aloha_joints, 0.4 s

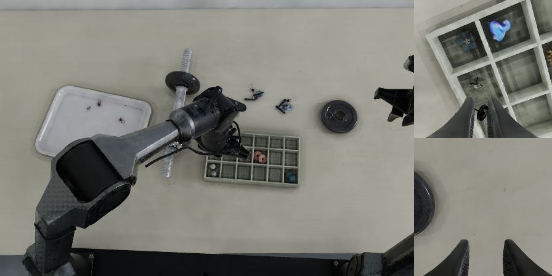R joints -20 108 -78 2 62 -2, 347 -423 107, 3 -1 -100, -33 -94 0, 26. L joints -48 121 -87 0 61 -20, 277 0 53, -1 1 -100, -46 -89 0, 10. Camera 0 2 855, 36 2 -93, 3 -100 -1
[-0.844, 2.112, -1.521, 0.007, 1.070, -0.349, 0.10, -0.349, 1.880, -1.353, 0.038, 1.084, -0.028, 0.26]

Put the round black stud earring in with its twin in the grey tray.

[-0.849, 2.129, -1.508, 0.008, 1.043, -0.363, 0.07, -0.349, 1.880, -1.353, 0.038, 1.084, -0.028, 0.25]
